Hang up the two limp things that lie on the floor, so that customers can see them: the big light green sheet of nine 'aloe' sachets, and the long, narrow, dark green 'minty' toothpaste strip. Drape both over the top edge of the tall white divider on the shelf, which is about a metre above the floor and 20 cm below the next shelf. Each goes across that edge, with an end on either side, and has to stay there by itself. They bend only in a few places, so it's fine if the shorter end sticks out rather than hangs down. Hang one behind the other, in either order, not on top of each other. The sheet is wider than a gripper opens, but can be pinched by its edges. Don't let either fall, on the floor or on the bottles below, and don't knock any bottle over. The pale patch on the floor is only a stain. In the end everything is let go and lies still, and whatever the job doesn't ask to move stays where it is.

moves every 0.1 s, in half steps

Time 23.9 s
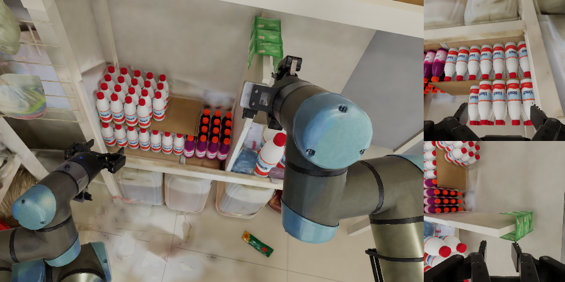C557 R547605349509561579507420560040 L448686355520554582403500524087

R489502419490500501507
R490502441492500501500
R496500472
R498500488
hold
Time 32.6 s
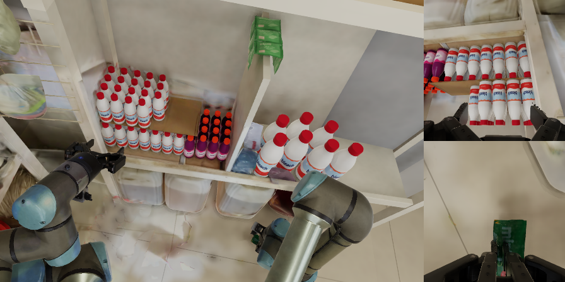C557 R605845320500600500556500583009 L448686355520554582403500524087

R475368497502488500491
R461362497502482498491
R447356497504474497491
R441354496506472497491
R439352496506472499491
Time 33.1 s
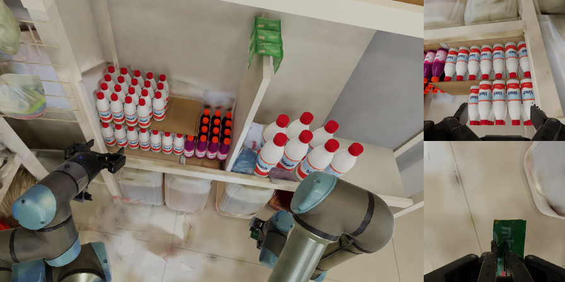C557 R595812319501600503541497591009 L448686355520554582403500524087

R439350496504472499491
R441350498504474499491
R439350498506474497491
R441350500508478497491
R444350501508478497491
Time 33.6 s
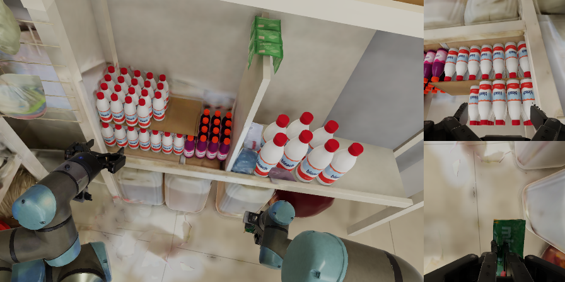C557 R581777318501600508522492597009 L448686355520554582403500524087

R448350505508482499491
R451348510508484499491
R451348514510488499491
R454346516510490497491
R456346518512494498491
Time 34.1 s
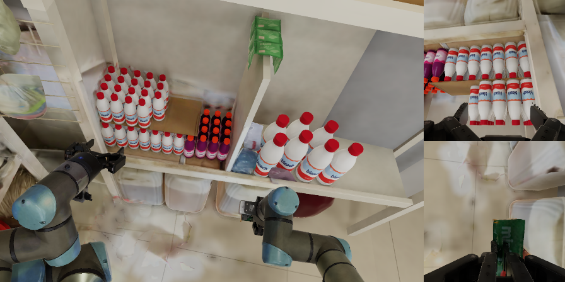C557 R570742321502599515511485598009 L448686355520554582403500524087

R458346520512496498491
R460348521512500498491
R461346523512500498491
R463344525514500498491
R463346525514500498491
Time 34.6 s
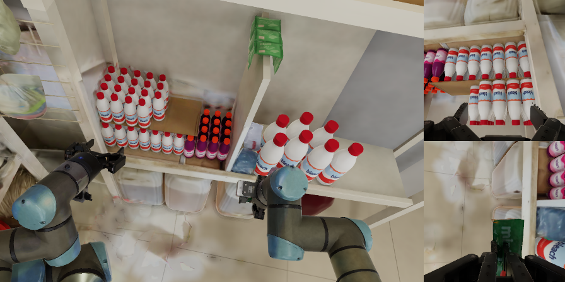C557 R561706326503597525510475596009 L448686355520554582403500524087

R463346525514500498491
R461346523512500498491
R461346523512500498491
R461346523512500498491
R465350527512500498491
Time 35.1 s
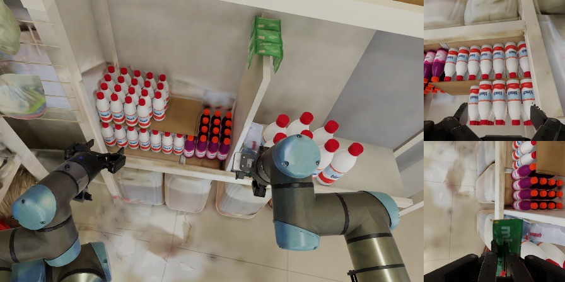C557 R552670332504594535510465593009 L448686355520554582403500524087

R465350529512500498491
R472356532512500498491
R476358533512500498491
R487364540510500499491
R490368544508500499491
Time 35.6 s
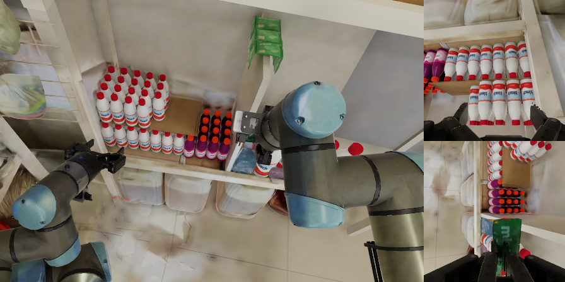C557 R546636339505590543510456589009 L448686355520554582403500524087

R498374549508500499491
R501376550508500499491
R505386550508500499491
R506394548
R505422536504500499491
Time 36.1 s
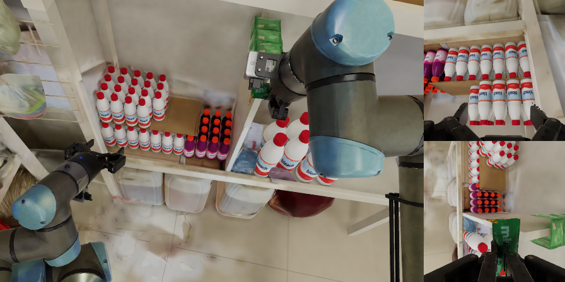C557 R547608350505587549509451587009 L448686355520554582403500524087

R504442528
R502476514
R501492508
R501504504
hold
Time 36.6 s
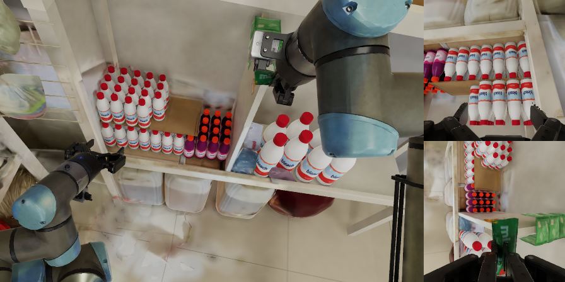C557 R547603352505587549509450586009 L448686355520554582403500524087

hold
hold
hold
hold
hold
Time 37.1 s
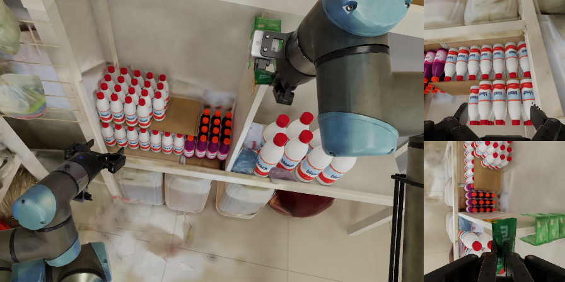C557 R547603353505587549509450586009 L448686355520554582403500524087

hold
hold
hold
hold
hold
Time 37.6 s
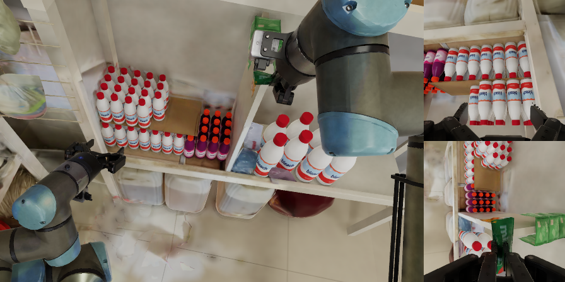C557 R547603353505587549509450586009 L448686355520554582403500524087

hold
hold
hold
hold
hold
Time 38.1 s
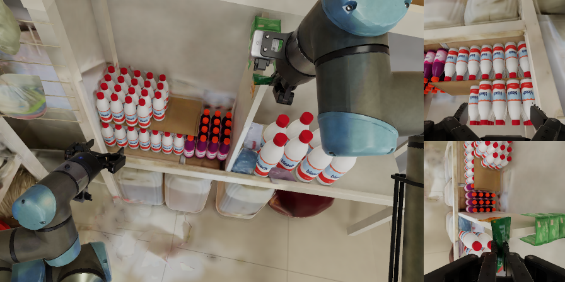C557 R547603353505587549509450586009 L448686355520554582403500524087

hold
hold
hold
hold
hold
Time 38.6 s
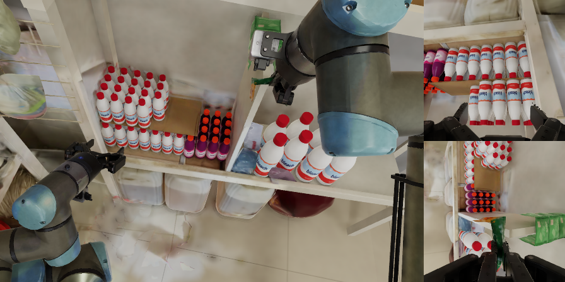C557 R547603353505587549509450586009 L448686355520554582403500524087

hold
hold
hold
R501500510
R503502522
R505502542
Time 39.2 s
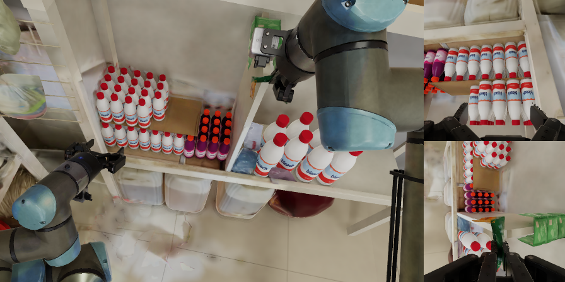C557 R547603355505587549509450586009 L448686355520554582403500524087

R505502556
R507502570
R507504572
R507512554
R504520532
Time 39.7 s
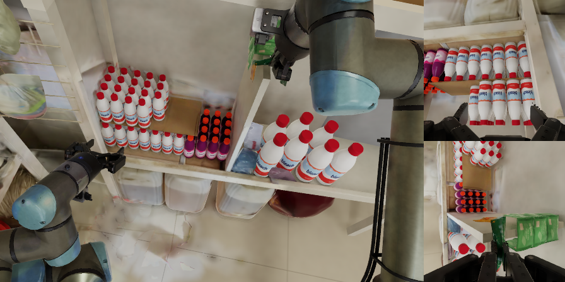C557 R549605369505587549509450586009 L448686355520554582403500524087

R502528512
R501528504
R500526498
R500524498
R500518498
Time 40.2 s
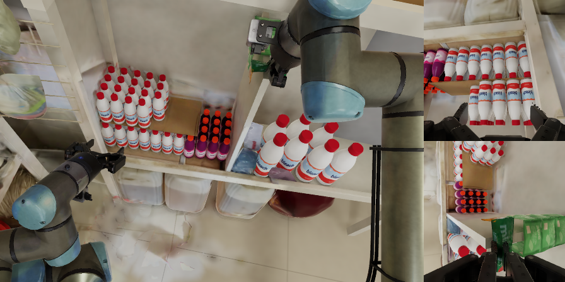C557 R549611370505587549509451586009 L448686355520554582403500524087

R500514498
R500506498
hold
hold
hold
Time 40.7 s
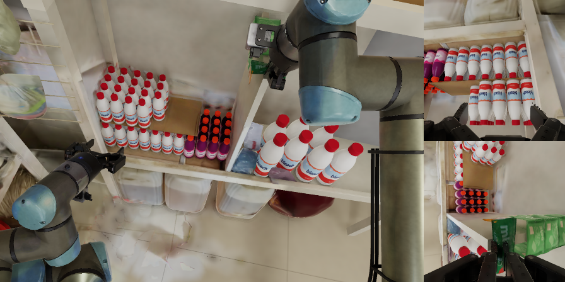C557 R549612370505587549509450586009 L448686355520554582403500524087

R500498502502500500515
R501496504502500500515
R501496506500500500517
R501496506500500500509
R500494500
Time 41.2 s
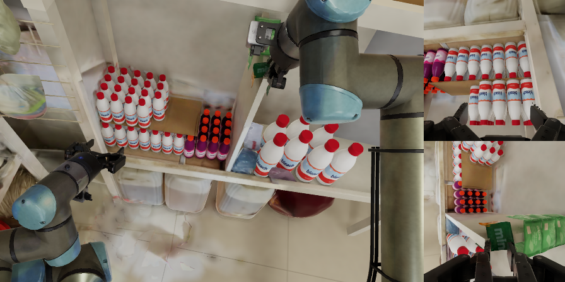C557 R549612371505587550509450586026 L448686355520554582403500524087

R499488490
R497476474
R495468464
R493464432508500499507
R490466409516500498507
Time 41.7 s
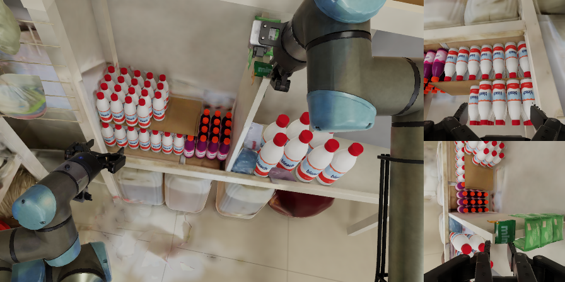C557 R548606362506585552509448585030 L448686355520554582403500524087

R488470391522500497515
R488472393522500497508
R491480416518500498511
R494484438514500498500
R496494472506500499500
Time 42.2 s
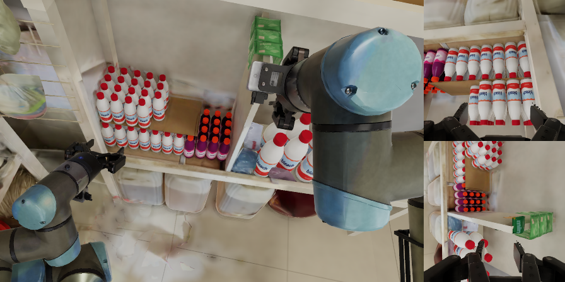C557 R546601342507577564508436576045 L448686355520554582403500524087

R498498488
hold
hold
hold
hold
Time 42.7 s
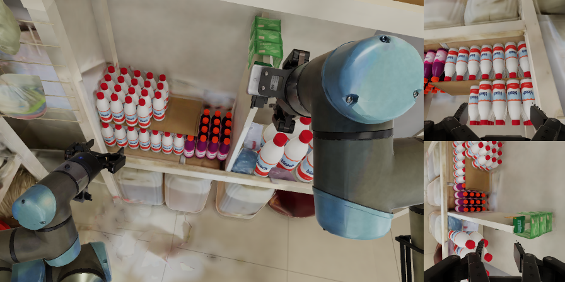C557 R546601342507577564508436576045 L448686355520554582403500524087

hold
hold
hold
hold
hold
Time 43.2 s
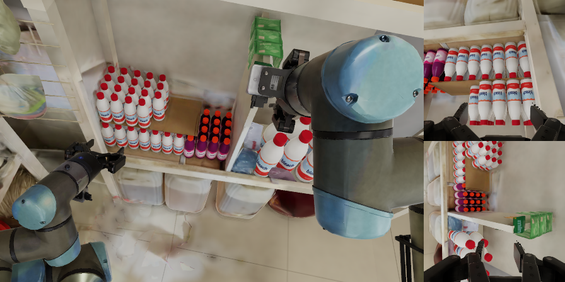C557 R546601342507577564508436576045 L448686355520554582403500524087

hold
hold
hold
hold
hold
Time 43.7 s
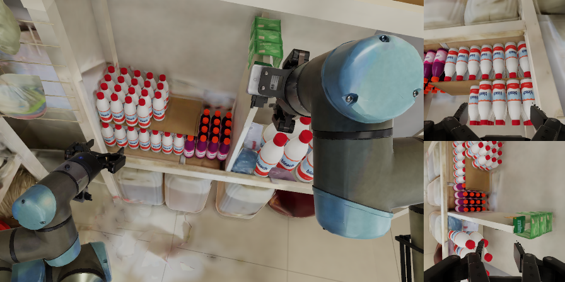C557 R546601342507577564508436576045 L448686355520554582403500524087

done
